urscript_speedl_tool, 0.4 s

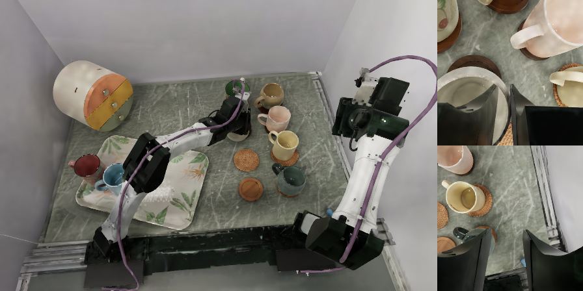R 355 626 420, 12 72 68, 98 0 -17, 39. L 99 826 571, 56 54 63, 82 -27 -50, 13. Camera 909, -2 87 50, 100 2 0

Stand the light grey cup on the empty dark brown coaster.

speedl(in_tool([-0.001, 0.000, 0.001, 0.00, -0.01, 0.00]), a=5) # right
rq_move(148) # right
speedl(in_tool([0.000, 0.001, 0.002, -0.01, 0.00, 0.00]), a=5) # left
rq_move(255) # left
